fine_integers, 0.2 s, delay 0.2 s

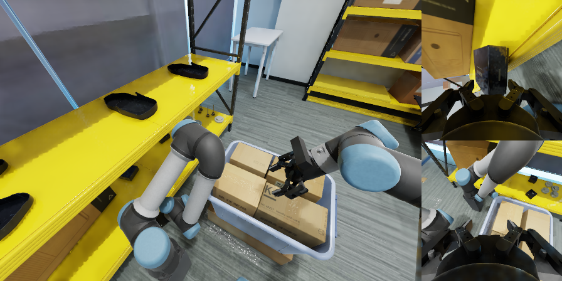R 337 -43 6, -20 53 -82, 94 35 0, 85. L 51 454 -514, -71 52 -47, 38 -28 -88, 85. Camera -18 5 487, 62 34 -71, 49 -87 1
33704,-4267,624,-14884,-21408,-4606,8482,5148,45430,-51443,-18808,-9554,5774,8489

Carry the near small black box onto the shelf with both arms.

33705,-4269,620,-14888,-21404,-4612,8491,4449,45975,-51557,-18795,-9593,5798,8500
